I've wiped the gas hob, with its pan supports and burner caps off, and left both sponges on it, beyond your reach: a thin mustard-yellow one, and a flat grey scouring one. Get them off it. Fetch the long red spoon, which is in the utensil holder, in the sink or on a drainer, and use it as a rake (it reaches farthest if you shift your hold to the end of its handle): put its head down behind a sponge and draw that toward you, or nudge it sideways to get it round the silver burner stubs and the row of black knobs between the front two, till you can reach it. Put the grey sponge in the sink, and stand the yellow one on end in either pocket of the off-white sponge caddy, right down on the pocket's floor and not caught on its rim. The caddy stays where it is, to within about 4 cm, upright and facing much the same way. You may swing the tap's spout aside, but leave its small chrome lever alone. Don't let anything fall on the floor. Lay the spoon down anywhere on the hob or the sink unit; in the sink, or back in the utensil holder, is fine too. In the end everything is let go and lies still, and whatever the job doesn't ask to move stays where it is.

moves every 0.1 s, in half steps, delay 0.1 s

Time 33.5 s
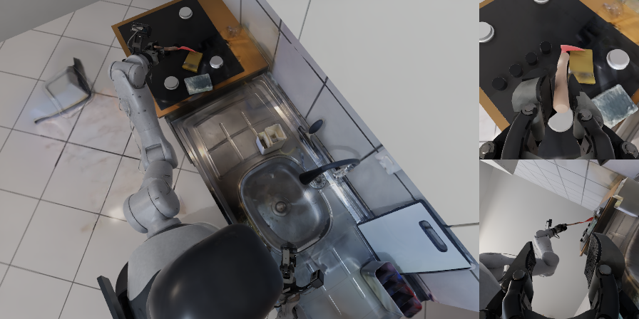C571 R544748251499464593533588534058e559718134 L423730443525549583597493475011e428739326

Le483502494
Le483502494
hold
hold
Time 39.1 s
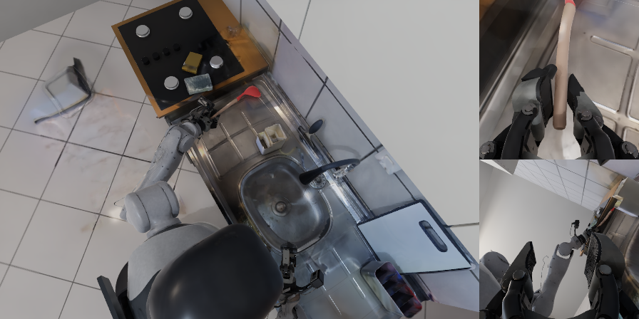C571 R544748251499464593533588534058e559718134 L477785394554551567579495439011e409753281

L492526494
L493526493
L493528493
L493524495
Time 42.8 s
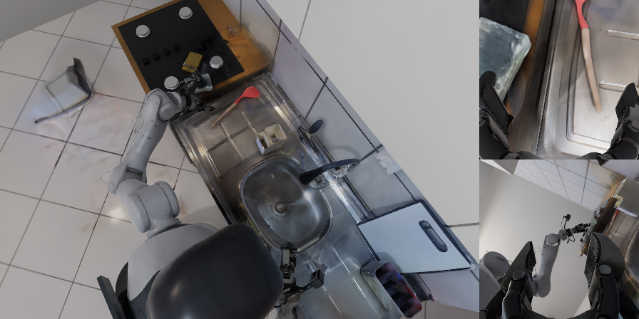C571 R544748251499464593533588534058e559718134 L465765409557568546561503421116e400738308

L452438604492526527500
L464456576493520520500
L472468555494512514500
L486488526497504508500
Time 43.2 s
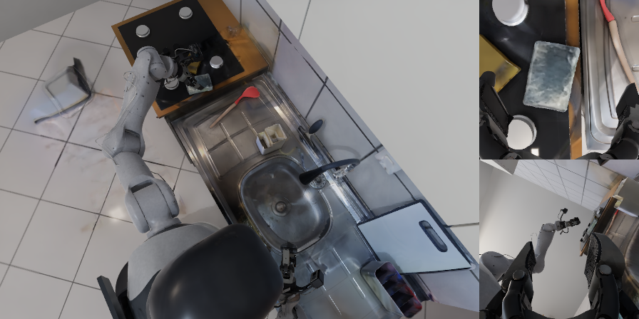C571 R544748251499464593533588534058e559718134 L457754428552580530543506410116e404716332

L493494510
L497504500
L499504499
L499504499
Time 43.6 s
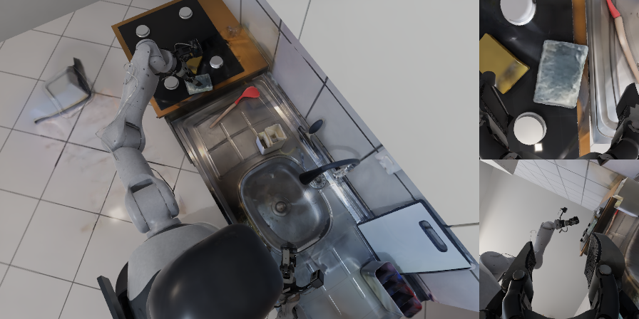C571 R544748251499464593533588534058e559718134 L456753429550581531544507410116e405712334

L499504499
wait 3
L497530503
L494560505
L494572503
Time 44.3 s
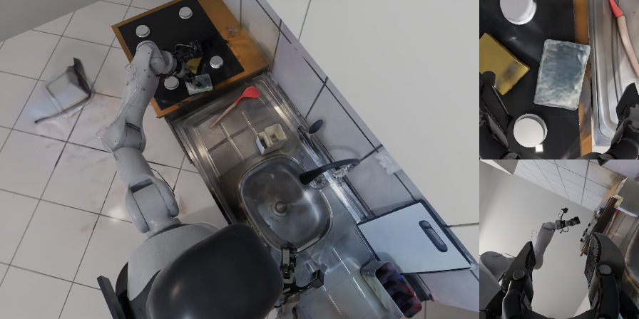C571 R544748251499464593533588534058e559718134 L455758430550580531544508410116e406713334

L497564503
L498554504e501494504
L497548503e500488506
L490540501
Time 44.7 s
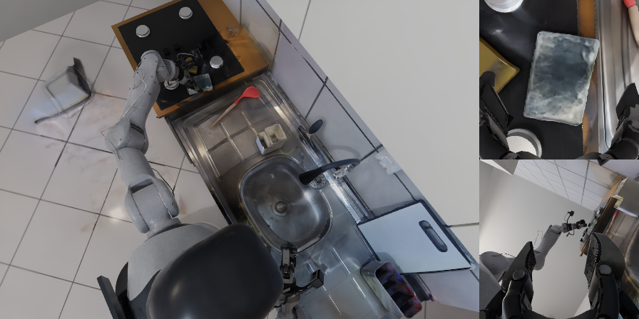C571 R544748251499464593533588534058e559718134 L455770430551580531544507410116e407715334

L494526500
L501520501
L503520503e504488507
L504518502e502486509
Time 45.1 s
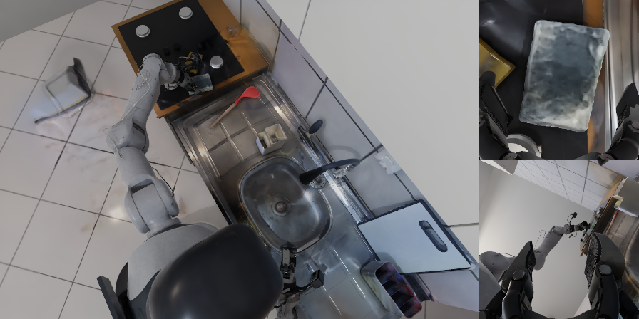C571 R544748251499464593533588534058e559718134 L455775431552580531544506410116e408714335

L497514503
L500512503
L503510503
L503514500
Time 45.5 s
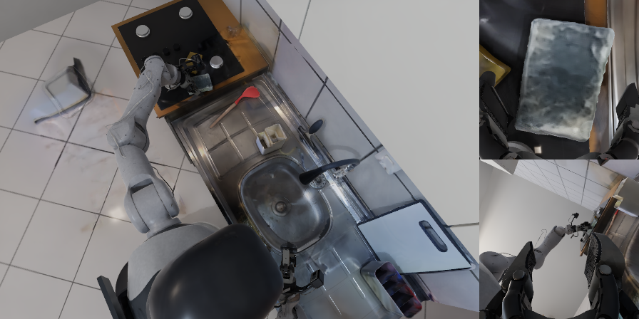C571 R544748251499464593533588534058e559718134 L455777431550581531544507410116e408713336

L503512500e503490506
L503506500e500488506
L496502501
hold
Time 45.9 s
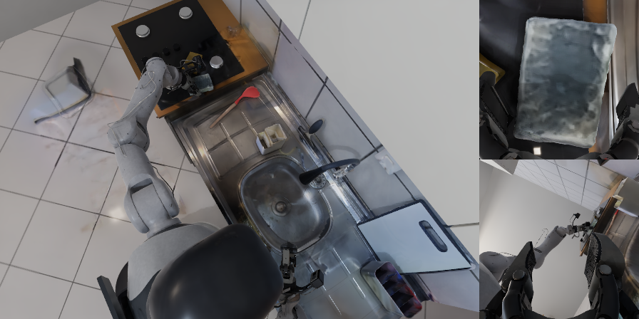C571 R544748251499464593533588534058e559718134 L456779431551581531544507410116e409713336

hold
hold
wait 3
L500500500500500500460
L500500500500500500460
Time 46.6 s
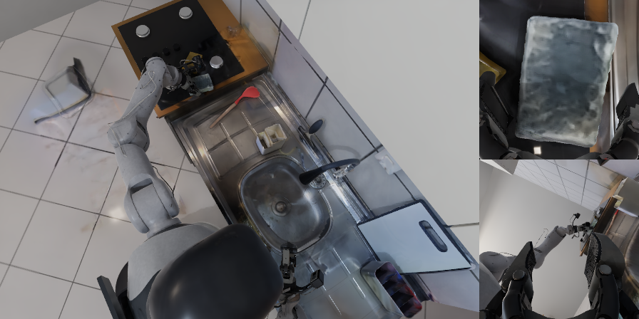C571 R544748251499464593533588534058e559718134 L455779431550581531544507410104e409712336

L500500500500500500464
L499500499500500500483
L499500499500500500487
L500500500500500500487
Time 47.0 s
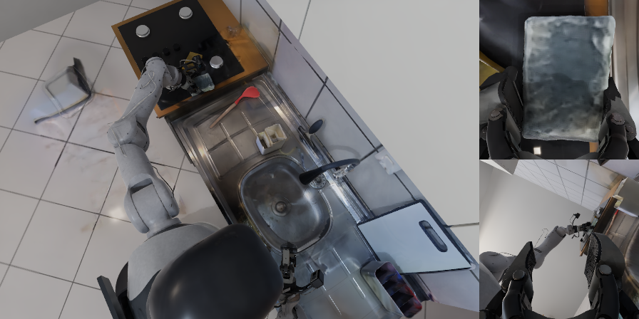C571 R544748251499464593533588534058e559718134 L455779431550581531544507410082e409712336

L500500500500500500487
hold
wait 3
L500470492
L499440482
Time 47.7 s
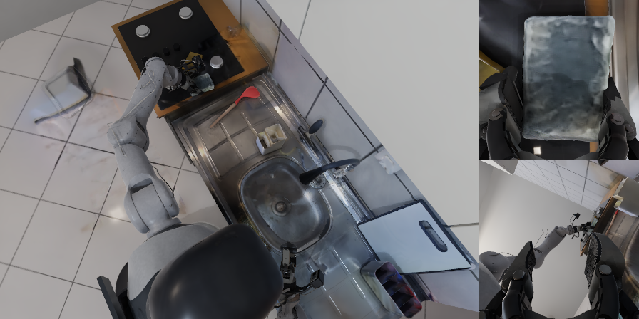C571 R544748251499464593533588534058e559718134 L455777430551581531545506411082e406711335

L515430448500512500490
L533442415499520501490
L550476392499528501490
L565500381499532499490
